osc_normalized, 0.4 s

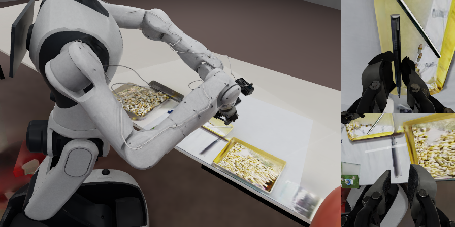R 506 -139 211, 34 46 -82, 48 -83 -27, 24. L 554 111 41, 17 -9 -98, -82 -57 -9, 9. Camera 133 -999 858, 14 81 -57, 99 -17 0

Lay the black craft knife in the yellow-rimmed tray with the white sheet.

[0.000, 0.000, 0.000, 0.000, 0.000, 0.000, 0.61, -0.003, -0.006, -0.093, 0.000, 0.000, 0.000, 1.00]
